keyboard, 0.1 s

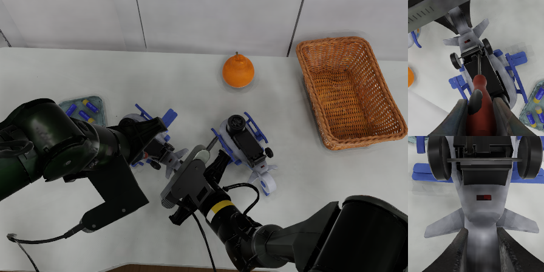R -45 665 290, -52 42 74, 60 -44 67, 16. L -115 516 251, 17 90 40, -87 33 -36, 18. Camera 761, 0 88 48, 100 0 0

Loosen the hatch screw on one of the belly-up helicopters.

R> x16 L> k1 q4 l2 x18
